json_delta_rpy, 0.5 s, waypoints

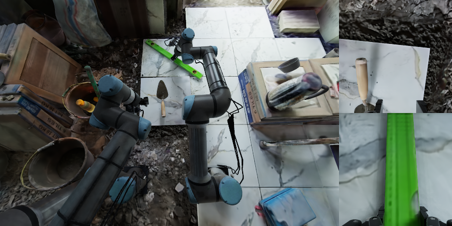R 924 -5 16, 21 26 -94, 77 -64 0, 48. L 442 199 198, 11 -14 -98, -12 98 -15, 50. Camera 190 24 884, 28 1 -96, 0 -100 -1

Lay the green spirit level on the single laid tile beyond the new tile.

{"right": {"position": {"x": 1.0, "y": 0.1, "z": -3.4}, "rotation": {"roll": 0.1, "pitch": -0.1, "yaw": 0.0}, "grip": 0.09}, "left": {"position": {"x": -0.4, "y": 0.1, "z": -0.6}}}
